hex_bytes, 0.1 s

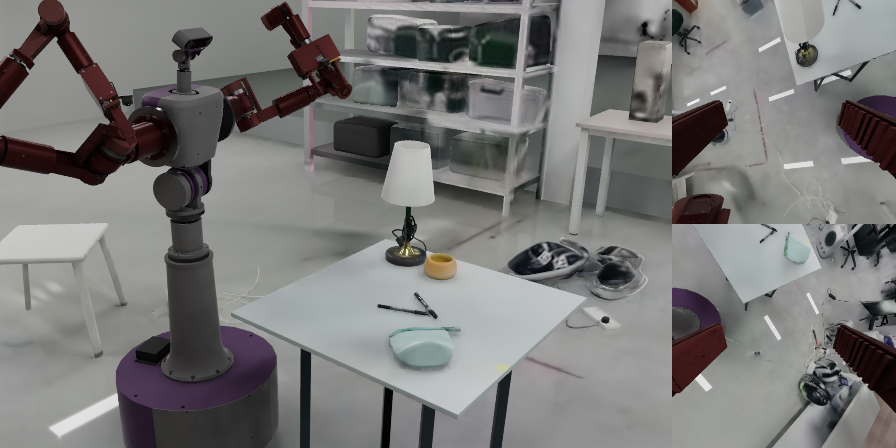R -483 337 1532, 53 82 -20, 25 -38 -89, 92. L -16 334 2293, 50 84 -22, -77 32 -56, 92. Base. Camera 848, 0 34 94, 100 0 0

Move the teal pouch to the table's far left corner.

80080080080080080000080080080080080080000083B8197FF
